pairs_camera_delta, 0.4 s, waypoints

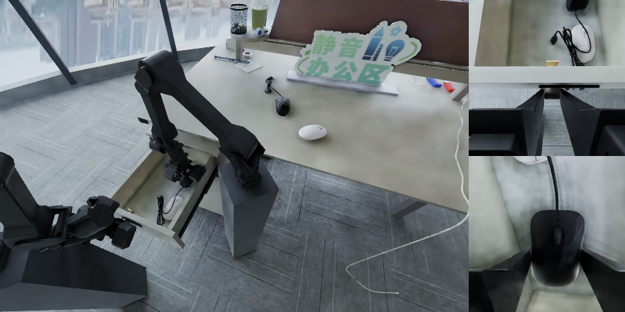R -186 91 797, 19 67 71, -83 -28 48, 54. L -360 215 599, 17 19 97, 93 28 -22, 16. Camera 471, 0 -63 -78

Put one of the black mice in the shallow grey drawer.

R: position x=+0 y=+0 z=+1 rotation rx=+0.1 ry=+0.0 rz=-0.1 grip=+17 | L: grip=-16
